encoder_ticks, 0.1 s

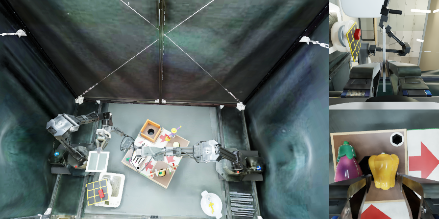R joints 0 38 -32 -8 70 32, 20 106 105, 13 23 -96, 87 -49 0, 39. L joints 55 7 45 -42 119 65, 8 317 202, -100 0 1, 1 0 100, 4. Camera -220 -21 1244, 43 -1 -90, 3 -100 3
2048,2475,1688,1958,2846,2414,39,2672,2133,2563,1565,3406,2786,4

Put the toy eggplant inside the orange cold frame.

2048,2472,1674,1960,2862,2409,25,2672,2133,2563,1565,3406,2786,0
